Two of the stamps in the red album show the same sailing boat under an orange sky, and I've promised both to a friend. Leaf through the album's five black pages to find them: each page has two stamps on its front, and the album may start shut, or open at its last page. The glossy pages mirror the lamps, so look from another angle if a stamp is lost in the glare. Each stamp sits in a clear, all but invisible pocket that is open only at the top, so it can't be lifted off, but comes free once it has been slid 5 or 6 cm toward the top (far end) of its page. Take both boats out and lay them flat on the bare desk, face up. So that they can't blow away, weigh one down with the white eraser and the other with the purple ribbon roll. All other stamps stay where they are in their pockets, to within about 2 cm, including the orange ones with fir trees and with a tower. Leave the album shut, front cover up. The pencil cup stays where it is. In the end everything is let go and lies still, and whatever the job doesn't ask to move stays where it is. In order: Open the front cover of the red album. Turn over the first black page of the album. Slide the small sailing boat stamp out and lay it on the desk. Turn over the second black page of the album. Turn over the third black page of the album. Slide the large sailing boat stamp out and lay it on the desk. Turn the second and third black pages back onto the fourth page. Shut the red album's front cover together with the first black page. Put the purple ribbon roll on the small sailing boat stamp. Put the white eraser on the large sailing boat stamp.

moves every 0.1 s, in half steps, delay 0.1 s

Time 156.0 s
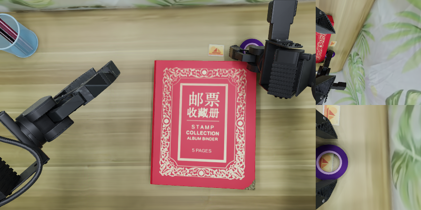C586 R556678303502591541600500496083e586606206 L472614279560545566562421498080e396607166

hold
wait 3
R500498500
R500494500
R500482500
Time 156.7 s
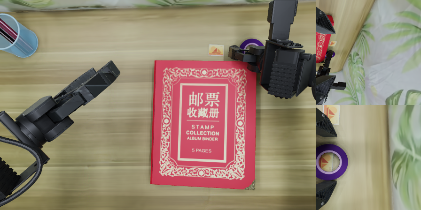C586 R556677303502591541600500496084e586606206 L472614279560545566562421498080e396607166

R500470500
R512458503500508500500
R522450505500518500500
R540468506502526502500
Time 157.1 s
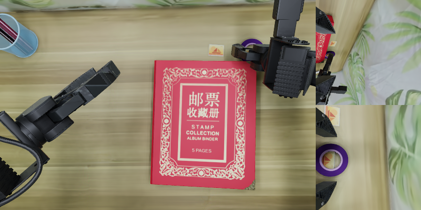C586 R560669303506591541599499488084e586607206 L472614279560545566562421498080e396607166

R554490505502532502500
R568502500498536500500
R566502500498536502500
R570502492500534502500
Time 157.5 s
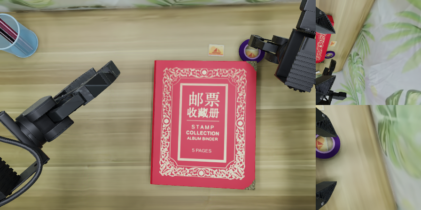C586 R571669304514591539594500467084e586608204 L472614279560545566562421498080e396607166

R571502480500534502500
R543504483498520500500e491512483
R534502472500514500500e494512474
R540502458500516502500
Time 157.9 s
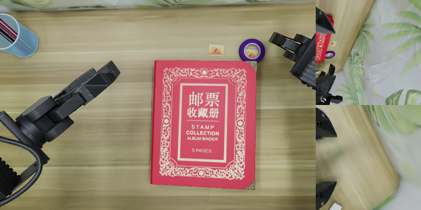C586 R581669300520591536588500452084e586609199 L472614279560545566562421498080e396607166

R551504449498518500500
R557502454498524500500
R558500460500528500500
R540502474500520500500
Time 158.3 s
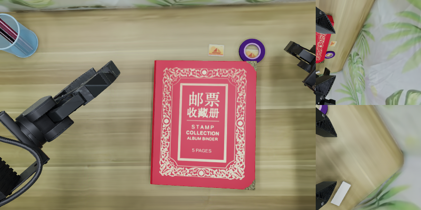C586 R593669291526591532578500437084e587611192 L472614279560545566562421498080e396607166

R533504478500518502496
R535500480500520502500
R535500480500520500500
R525502484500514500500
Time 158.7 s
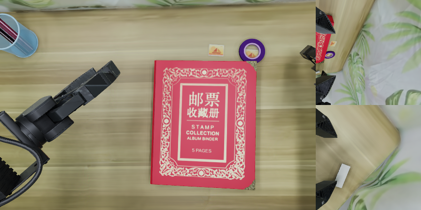C586 R600669287529591529570500428081e586612189 L472614279560545566562421498080e396607166

R513502491500508500500
R513500491498510500500
R513500491498512500500
R514500493500512502500
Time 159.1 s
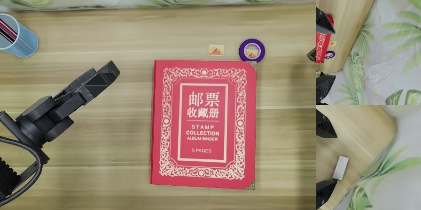C586 R603669285531591526565499424081e586613188 L472614279560545566562421498080e396607166

R512500495500510502500
R513502491500510500500
R511502491500510500500
R510502491500510500500
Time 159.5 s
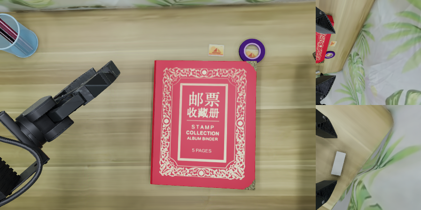C586 R605669284533591525560500420081e585613188 L472614279560545566562421498080e396607166

R506500496
hold
hold
hold
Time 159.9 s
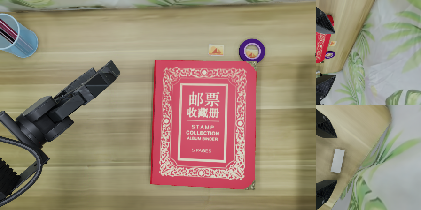C586 R606670284533591524558500418081e584613188 L472614279560545566562421498080e396607166

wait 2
R504510506
R511518509
R513522513
R513516513
R509512510
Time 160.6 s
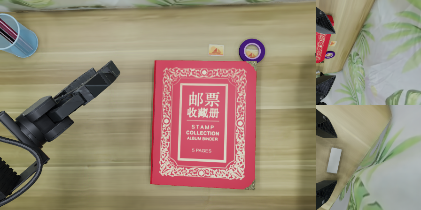C586 R608673285533591524558500418081e585613189 L472614279560545566562421498080e396607166

R504510506
R502512504
R500512504
R500510504
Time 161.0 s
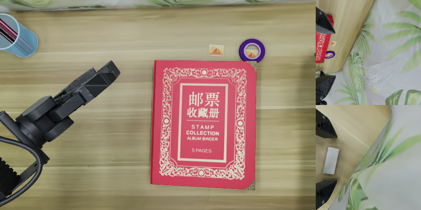C586 R608676286533591523558500418081e585613189 L472614279560545566562421498080e396607166

R500510504
R500510504
R498506502500500500469
R498502502500500500469
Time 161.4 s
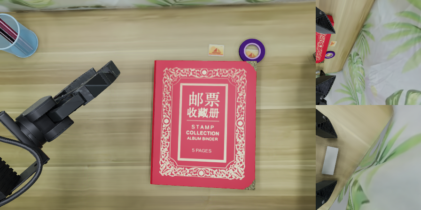C586 R609677286533591523557500418075e585613189 L472614279560545566562421498080e396607166

R498500504500498500475
R500500502500498500491
R500500502500500500494
R500500502500500500494
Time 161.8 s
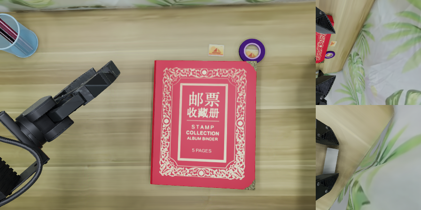C586 R608677286533591523558500418056e585613189 L472614279560545566562421498080e396607166

R500500502500500500495
R500500502500500500490
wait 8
R500488500
R500478500
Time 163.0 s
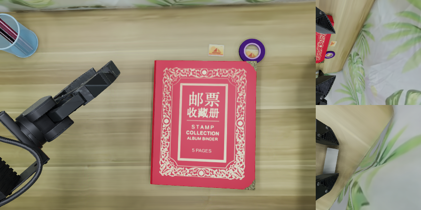C586 R608677286533591523558500418056e585613190 L472614279560545566562421498080e396607166

R475462510500484500490
R449454519500468500490
R434468528502464500490
R432486528502466498490
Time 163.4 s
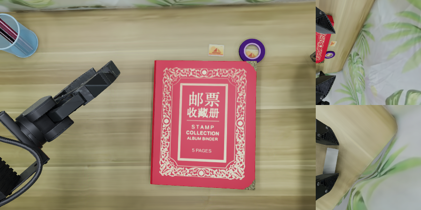C586 R600670289529591528571500429056e586612191 L472614279560545566562421498080e396607166

R447496517500476500490
R451496525500480500490
R446496535502478500490
R444496537502480500490
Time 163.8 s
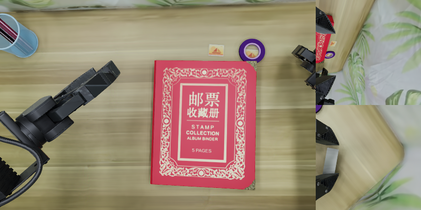C586 R588670295523591534583500444056e585611196 L472614279560545566562421498080e396607166

R446498537500484500490
R441498544500484500490
R437496548500484500490
R430496530500486500490
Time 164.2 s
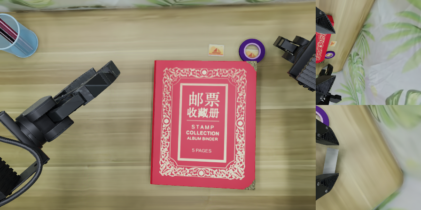C586 R578670302520591535588499452056e582611201 L472614279560545566562421498080e396607166

R425496513500488500490
R420498501500486500490
R450496501502492500490
R452496503502492500490
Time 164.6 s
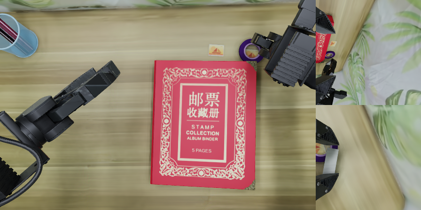C586 R564670304517591537591500459056e577611205 L472614279560545566562421498080e396607166

R440498502500490500490
R420498501500486502490
R450496503500492500490
R452498501500492500490
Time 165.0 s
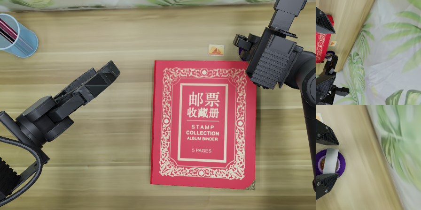C586 R553670304514591538594500465056e573612206 L472614279560545566562421498080e396607166

R440498502500490500490
R428498500500488500490
R450498501500492500490
R462506500500492500490e505492512
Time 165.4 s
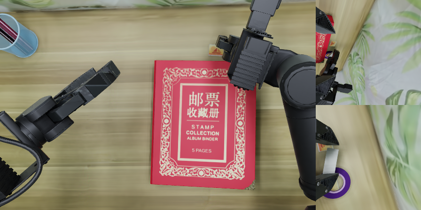C586 R541670304511591539596500471056e570612208 L472614279560545566562421498080e396607166

R468514502500492498490e511492511
R472514502500490498490
R476510501500492500490
R482508501
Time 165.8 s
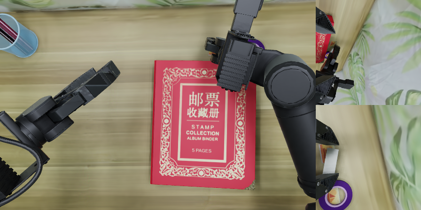C586 R537673304510591540597500476056e570611210 L472614279560545566562421498080e396607166

R484508499500496500490
R484506499e508494508
R486504501500496500490e511492509
R490504503
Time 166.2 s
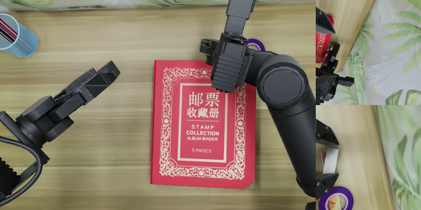C586 R533674304509591540598500479056e570611211 L472614279560545566562421498080e396607166

R488504501500496500490
R490502501
R494500500
hold
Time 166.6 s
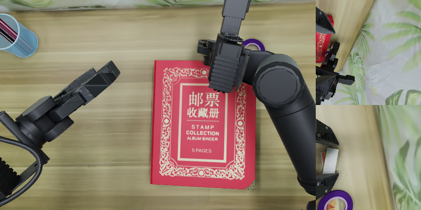C586 R532675305508591540598500480056e570610212 L472614279560545566562421498080e396607166

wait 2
R498502500
R498506500
R498506500
R498506500
R498506500
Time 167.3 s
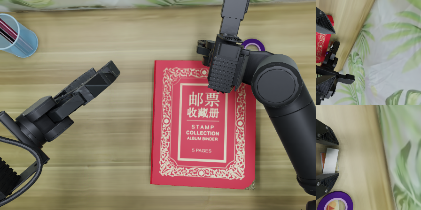C586 R532676304508591540598500481056e570610212 L472614279560545566562421498080e396607166

R500508500e512494505
R500508500e514492505
R504506500
R502506500
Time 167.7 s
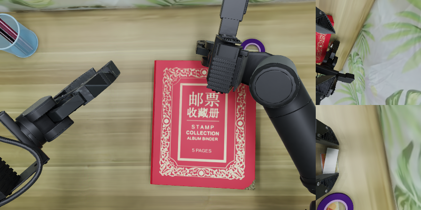C586 R532677305508591540598500481056e571610212 L472614279560545566562421498080e396607166

R500500500
hold
hold
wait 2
R500500500500500500516
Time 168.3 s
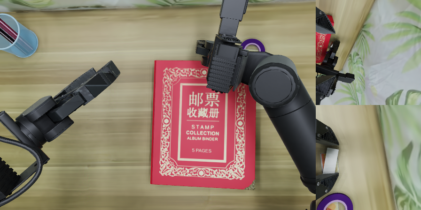C586 R532677305508591540598500480056e571609213 L472614279560545566562421498080e396607166

R500500500500500500516
R500500500500500500513
R500500500500500500506
hold
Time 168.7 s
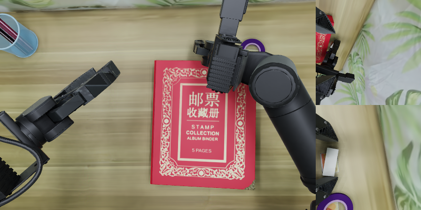C586 R532677305508591540598500480070e571609213 L472614279560545566562421498080e396607166

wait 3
R500498500
R500494500
R500482502
R500470502
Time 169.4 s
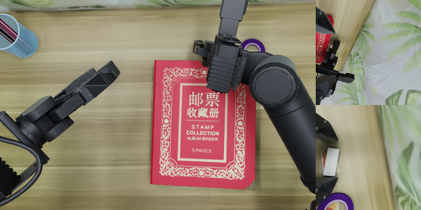C586 R532676304508592539598500481071e572609213 L472614279560545566562421498080e396607166

R504448504502500500508
R508434504502500500508
R518422507502500502524
R528418504502500502521e533482512
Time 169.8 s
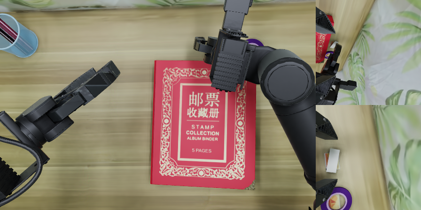C586 R533665304508592539598500481081e574608213 L472614279560545566562421498080e396607166

R544424501502502500526e544478505
R550432497504502498517
R532462498502500500510
R512488499
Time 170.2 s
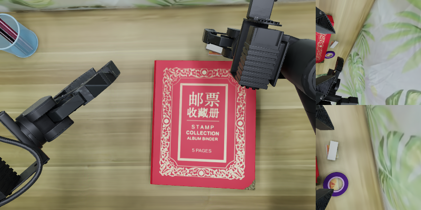C586 R540652304508591540598500481108e580605214 L472614279560545566562421498080e396607166

hold
hold
hold
hold
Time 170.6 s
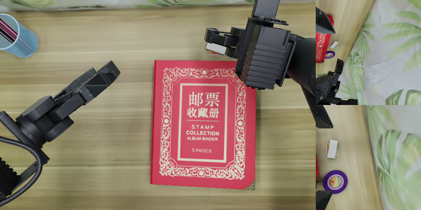C586 R541652303508591540598500481108e581605214 L472614279560545566562421498080e396607166

hold
hold
hold
hold
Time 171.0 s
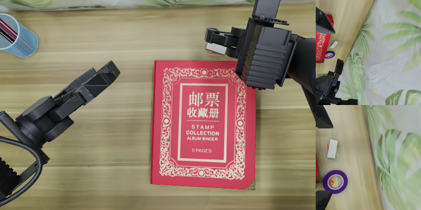C586 R541652303508591540598500481108e581605214 L472614279560545566562421498080e396607166

hold
hold
hold
hold
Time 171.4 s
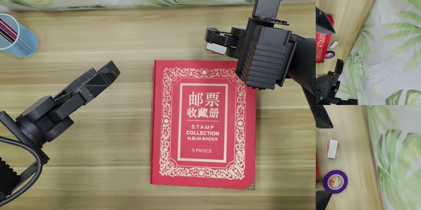C586 R541652303507591540598500481108e581605214 L472614279560545566562421498080e396607166

hold
hold
hold
